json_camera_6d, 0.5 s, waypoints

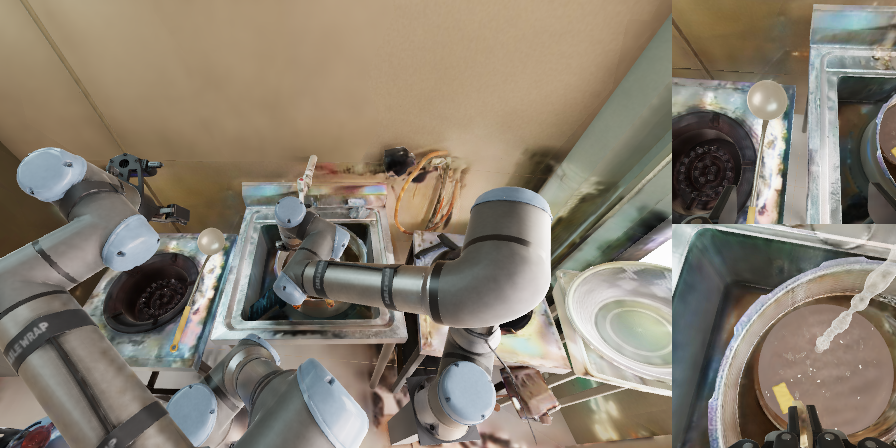R -132 86 972, -6 38 92, 98 -17 14, 9. L -413 -4 698, -5 22 97, 100 -5 7, 88. Camera 951, -1 -65 -76
{"right": {"position": [-0.132, 0.086, 0.972], "rotation": [-0.210, -0.910, 0.358, 0.976, -0.171, 0.139], "gripper": 0.009}, "left": {"position": [-0.413, -0.004, 0.698], "rotation": [-0.062, -0.975, 0.213, 0.997, -0.048, 0.067], "gripper": 0.088}}

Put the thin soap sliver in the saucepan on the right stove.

{"right": {"position": [0.049, 0.044, 1.029], "rotation": [0.049, -0.944, 0.326, 0.999, 0.039, -0.038], "gripper": 0.000}, "left": {"position": [-0.413, -0.004, 0.698], "rotation": [-0.062, -0.975, 0.213, 0.997, -0.048, 0.067], "gripper": 0.088}}
